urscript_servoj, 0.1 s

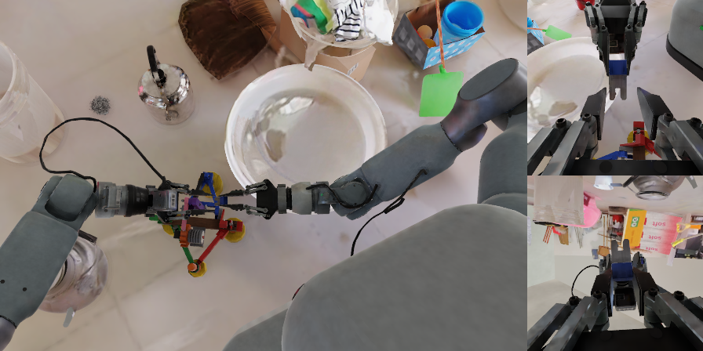R joints 2 45 -100 106 -148 -37 -30, 346 59 352, 42 91 -6, -90 40 -17, 20. L joints -1 -33 64 -85 -41 -29 64, 357 89 343, -29 -83 -48, -89 42 -18, 33. Camera 110 68 1198, 28 -14 -95, -44 -90 0
servoj([0.0303, 0.7784, -1.7525, 1.8497, -2.5916, -0.6430, -0.5239]) # right
rq_move(205) # right
servoj([-0.0196, -0.5701, 1.1122, -1.4804, -0.7222, -0.5076, 1.1151]) # left
rq_move(173) # left

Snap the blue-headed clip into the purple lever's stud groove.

servoj([-0.0151, 0.7543, -1.6920, 1.8504, -2.5969, -0.6233, -0.4837]) # right
rq_move(255) # right
servoj([-0.0309, -0.5554, 1.1059, -1.4596, -0.7444, -0.5229, 1.1494]) # left
rq_move(169) # left
